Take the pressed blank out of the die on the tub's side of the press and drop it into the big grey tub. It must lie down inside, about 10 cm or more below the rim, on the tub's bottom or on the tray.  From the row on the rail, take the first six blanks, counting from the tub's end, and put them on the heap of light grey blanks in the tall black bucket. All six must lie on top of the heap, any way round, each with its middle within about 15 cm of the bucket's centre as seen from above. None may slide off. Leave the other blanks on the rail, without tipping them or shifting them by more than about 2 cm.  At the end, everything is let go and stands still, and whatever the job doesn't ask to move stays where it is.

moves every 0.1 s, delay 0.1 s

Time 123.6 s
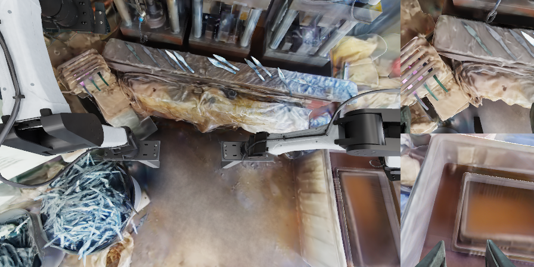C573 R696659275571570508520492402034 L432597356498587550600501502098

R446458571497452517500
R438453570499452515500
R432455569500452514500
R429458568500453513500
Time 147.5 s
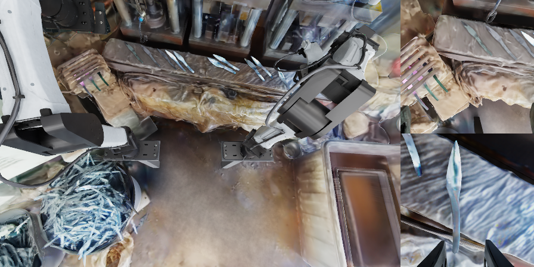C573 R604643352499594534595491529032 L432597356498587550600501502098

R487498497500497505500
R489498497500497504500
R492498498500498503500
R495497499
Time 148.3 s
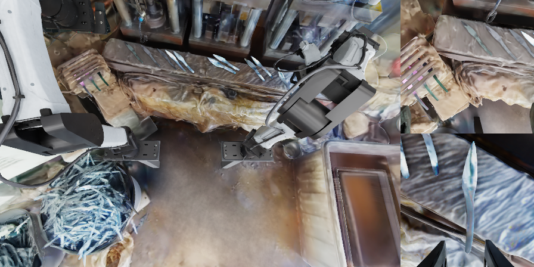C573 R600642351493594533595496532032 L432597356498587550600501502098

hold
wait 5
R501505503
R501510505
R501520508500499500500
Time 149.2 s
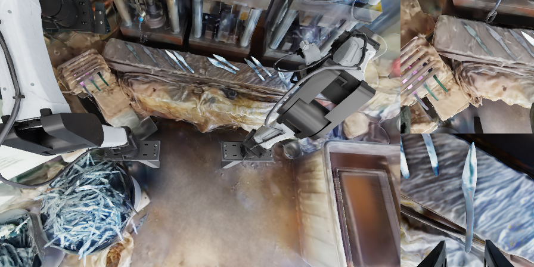C573 R601642351493594534595495532032 L432597356498587550600501502098

R500530511499498500500
R498538511498497501500
R499541511498498502500
R500536508
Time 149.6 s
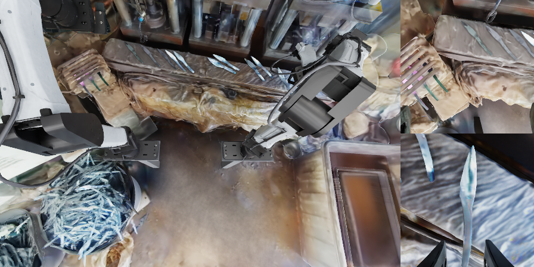C573 R600649354493594534594495534032 L432597356498587550600501502098

R501531506
R500526505
R499524503
R497522501
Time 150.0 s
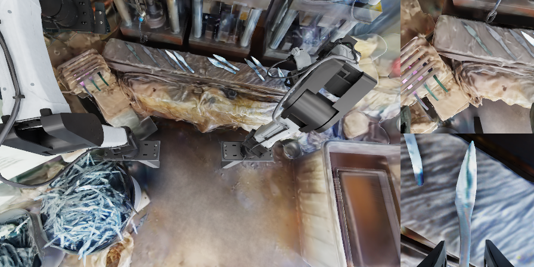C573 R601654355493594535594494535032 L432597356498587550600501502098

R496520500
R496517500
R496515499497500502500
R496515498497500502500
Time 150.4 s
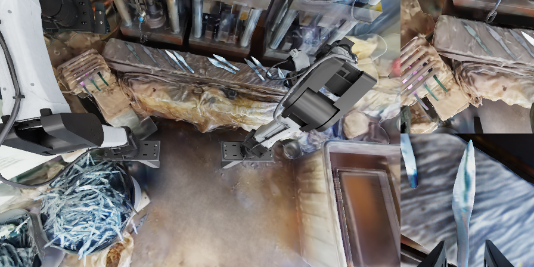C573 R602656356494593535593493535032 L432597356498587550600501502098

R495514498497500502500
R495514497497500503500
R496512497497500502500
R498507498
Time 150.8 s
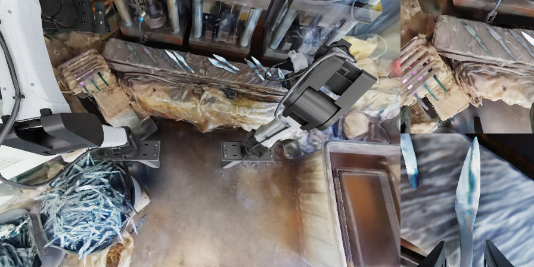C573 R601659356492594534593495536032 L432597356498587550600501502098

R499503499
R499503499
R499503499
R499503499
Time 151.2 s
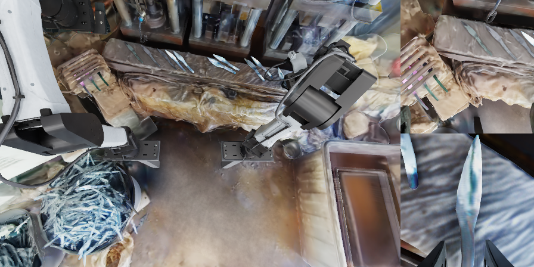C573 R601659356492594534593495535032 L432597356498587550600501502098

R499503498
R499503498
R499503498
R499503498
R499503498
R499503498
R499503498499500501468
R499503498499500501468
R500503497498500500488
R499503497498500501490
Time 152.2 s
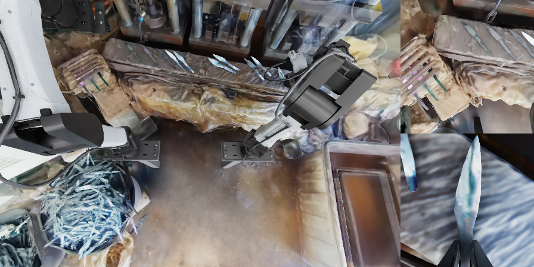C573 R601658356493594535593494535012 L432597356498587550600501502098

R499503497498500501490
R500503498499500500490
R500498497
R501494496
R503480492
R506466488
R507451484
R511438484502499498490
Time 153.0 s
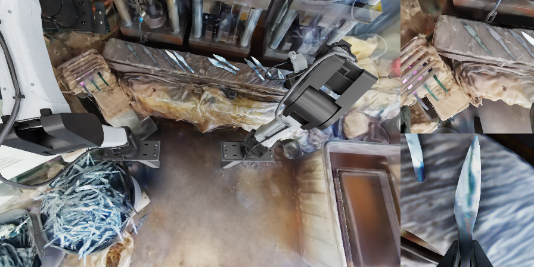C573 R601655353490595530594499534012 L432597356498587550600501502098

R507442486504499497490
R501451487504498498490
R497466490503498499490
R497475495503498499490
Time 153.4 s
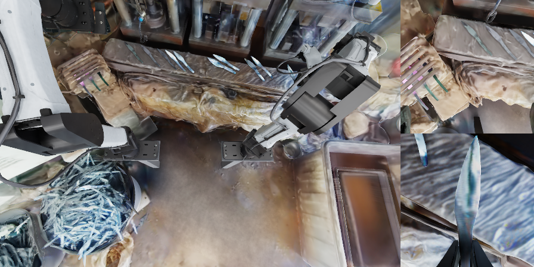C573 R603645349491595530594499534012 L432597356498587550600501502098

R500478500505498498490
R502478502506498497490
R503478504506499496490
R504478505507499496490
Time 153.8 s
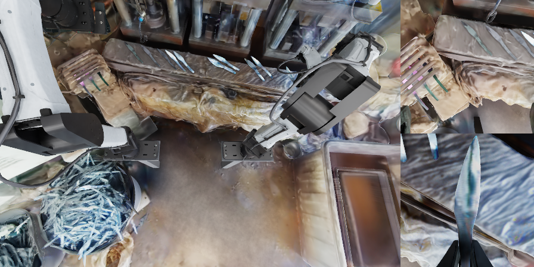C573 R602644348489595528594500535012 L432597356498587550600501502098

R503480505506499496490
R501486503505499498490
R499494502
hold
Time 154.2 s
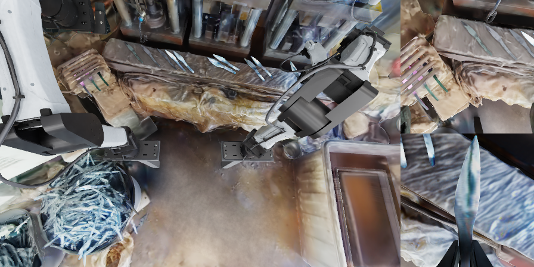C573 R603639349492594533593495536012 L432597356498587550600501502098

hold
hold
hold
hold
